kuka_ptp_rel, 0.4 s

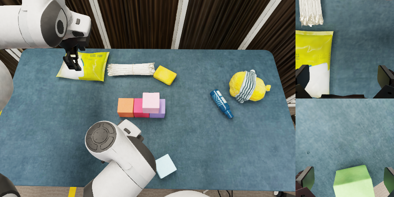R joints 30 -2 17 -147 0 144 40, 306 72 132, -1 -2 -100, -63 -78 2, 85. L joints -7 18 6 -99 -2 117 47, 645 237 261, 0 0 -100, -100 3 0, 85. Camera 225 -29 858, 39 1 -92, 0 -100 -1

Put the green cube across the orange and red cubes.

R: PTP_REL {A1 2.04, A2 0.67, A3 1.93, A4 -1.65, A5 -0.35, A6 2.32, A7 -2.44}
R: GRIP(85.0)
L: GRIP(85.0)
